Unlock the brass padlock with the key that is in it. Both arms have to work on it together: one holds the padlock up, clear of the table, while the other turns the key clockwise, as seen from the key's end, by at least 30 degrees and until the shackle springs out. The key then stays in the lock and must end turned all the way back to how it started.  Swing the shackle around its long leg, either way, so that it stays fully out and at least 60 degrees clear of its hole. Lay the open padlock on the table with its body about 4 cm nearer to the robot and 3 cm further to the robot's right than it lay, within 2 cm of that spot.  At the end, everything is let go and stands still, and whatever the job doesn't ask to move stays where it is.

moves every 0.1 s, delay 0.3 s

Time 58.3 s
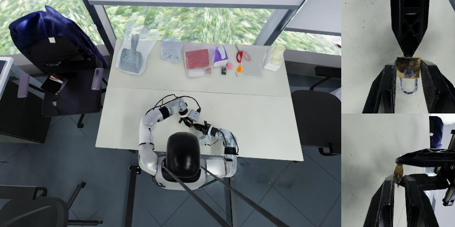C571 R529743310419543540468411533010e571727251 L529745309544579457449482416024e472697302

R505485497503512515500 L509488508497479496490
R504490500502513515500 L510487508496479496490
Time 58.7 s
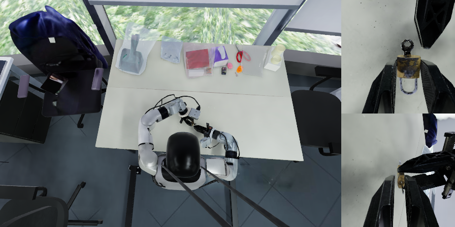C571 R531740307418534547482408535010e570728245 L532743312552578465465483408024e470697302

R508498500498514513500 L509487508497480495490
R509500502497514513500 L509487508497480495490
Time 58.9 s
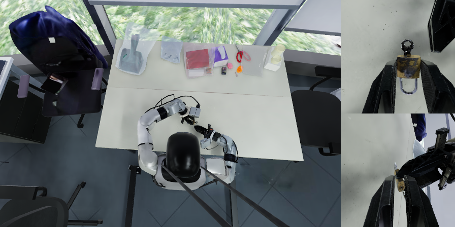C571 R531738307419525553494407536010e567729241 L533741314558577471476482405024e469697301

R509501504497514513500 L509487508497480496490
R508503507496514512500 L509487507497480496490
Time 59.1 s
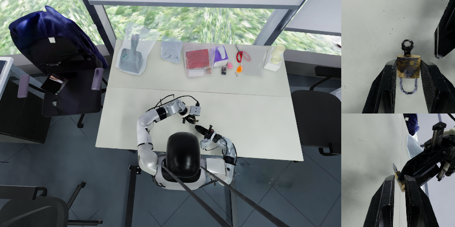C571 R532737307422519559505407537010e564730239 L535739315562575477487481403024e468697301

R507506509494515512500 L509486507497480495490
R505506512494515512500 L510486506497481495490
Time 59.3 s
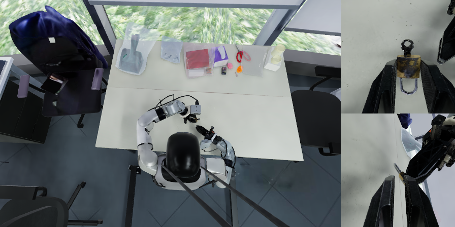C571 R534737308426513565516408537010e561730237 L537737317566573484498480402024e467698301

R504507513493514511500 L510485507497481495490
R502506509495509506500 L506489504497488496490
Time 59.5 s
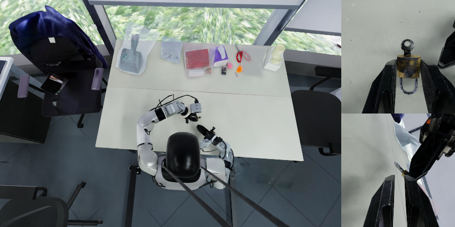C571 R535737309431509572527411537010e558731236 L538736319569572492511479403024e467700301

R500503507496504503500 L504491502498492497490
R498500506 L503494501499494498490
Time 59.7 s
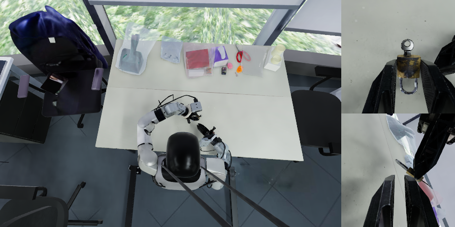C571 R536738312437506577537415537010e555732235 L540734321571571500521478405024e468701300

R497498507498499501500 L504494501499494498490
R496497507 L504495500498494497490
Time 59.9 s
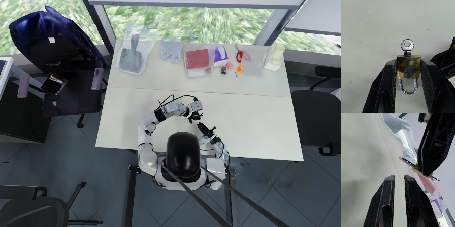C571 R537739313440507580541417538010e554732235 L540733321572570503526477406024e468702300

R496497507498498502500 L504494500499495497490
R496498506 L503495500498495497490
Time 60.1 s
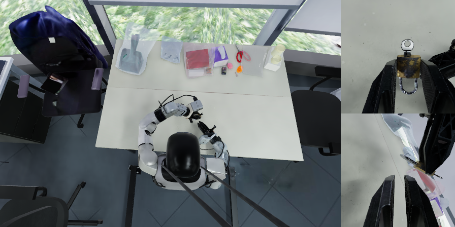C571 R537739315440507580541417538010e554733236 L541732322572570506530477408024e469703300

R497498504 L503495499499496498490
R497501501 L503496498
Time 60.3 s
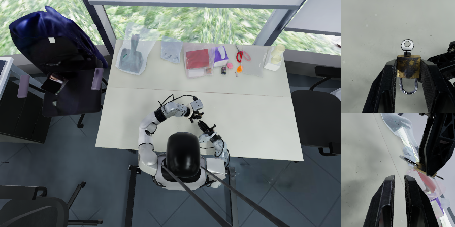C571 R537738316439507579542418539010e554733238 L541732323572569508533476409024e469704300

R497501500 L502497497
R497501499 L502498497
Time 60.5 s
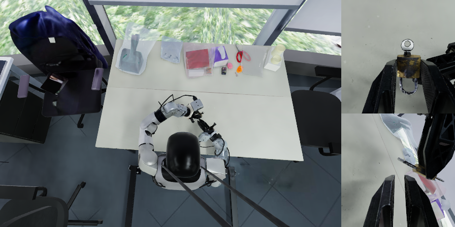C571 R537738317439507579542418540010e555733239 L541731323572568510536475410024e470705299

R497501499 L502498497
R497501499 L502499497
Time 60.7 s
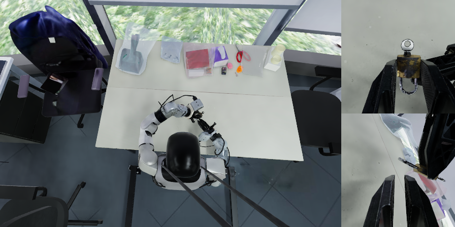C571 R537738318439507579542419540010e555733239 L541731323572568511537475410024e470705299

R497500499 L501499498
R497500499
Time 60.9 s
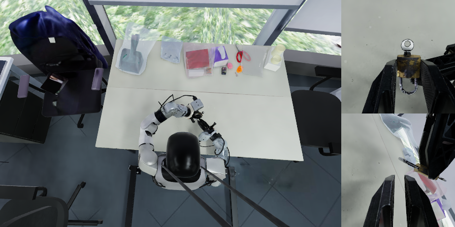C571 R537738318439507579542419540010e555733239 L541731323572568511537475410024e470705299

R498500499
hold
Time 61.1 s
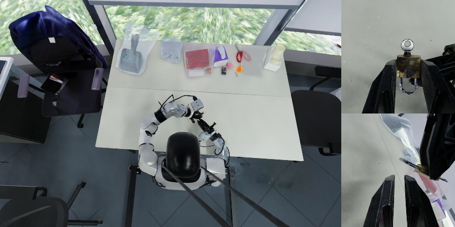C571 R537738318439507579542419540010e555733239 L542731323572568510536475410024e470705299

hold
hold
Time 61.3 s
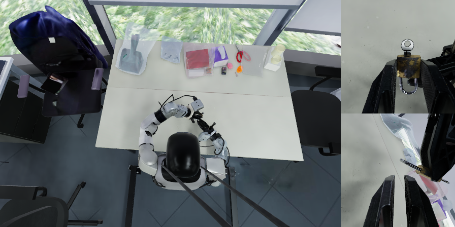C571 R536738318438507578542419540010e555733239 L542730322573568510536475410024e470705299

R497497499500500500489
R494494499500501500489
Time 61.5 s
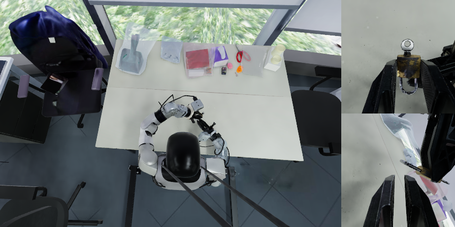C571 R536738317438507578542419541010e555733239 L542730322573568510536474410024e470705299

R493492498
R493492498
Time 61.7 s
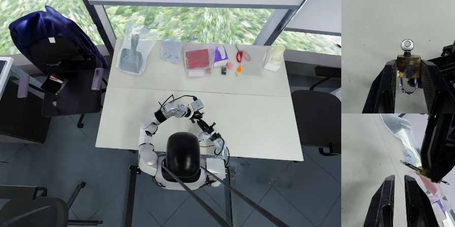C571 R536737317438507578542419540002e554733238 L542730322573568510536474410024e470705299

R493492499
R493492500
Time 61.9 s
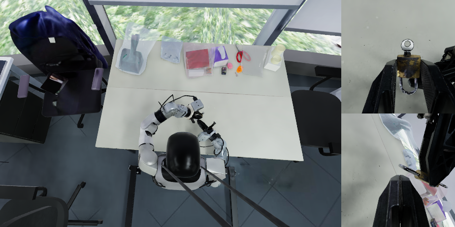C571 R535736317439507579543419540000e553733238 L542730322573568510536474410024e470705299

R493493502
R493495503
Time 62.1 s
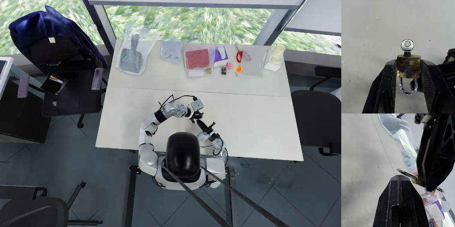C571 R534734317439507579543419540000e552733237 L542730322573568510536474410024e470705299

R493497504
R493497504
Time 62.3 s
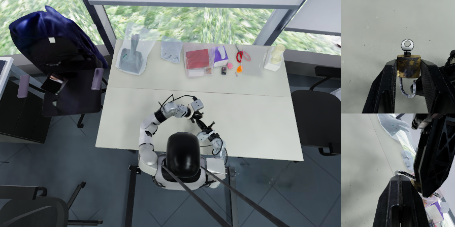C571 R533733317439507579543419540000e552733237 L542730322573568510536474410024e470705299

R494498504
R496499503
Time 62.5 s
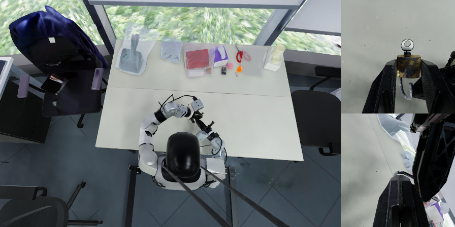C571 R532732318440507579543419540000e551734237 L542730322573568510536474410024e470705299

R497500502
R498500501
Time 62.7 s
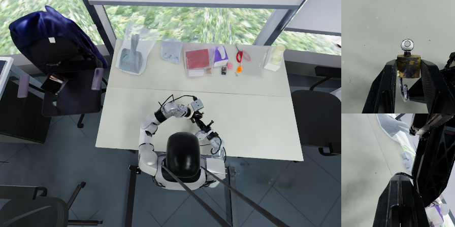C571 R531732318439507579543419540000e551734238 L542730322573568510536474410024e470705299

R498500501
hold
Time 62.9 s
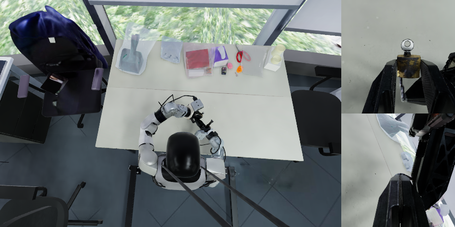C571 R531732319439507579543419540000e550734238 L542730322573568510536474410024e470705299

hold
hold
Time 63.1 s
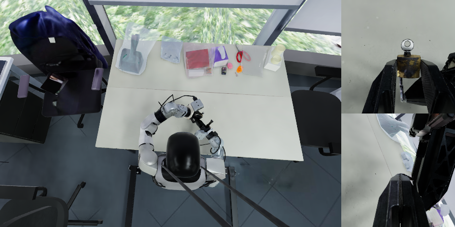C571 R531732319439507579543419540000e550734238 L542730322573568510536474410024e470705299

hold
hold
hold
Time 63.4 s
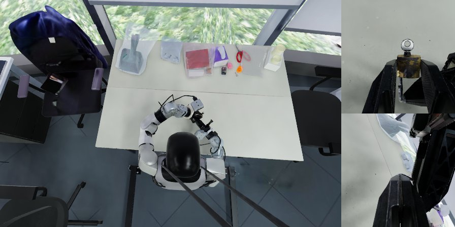C571 R530732319439507579542419540000e550734238 L542730322573568510536474410024e470705299

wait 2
R512500491
R524499482
R529496479501501501500
R535495488501503502500
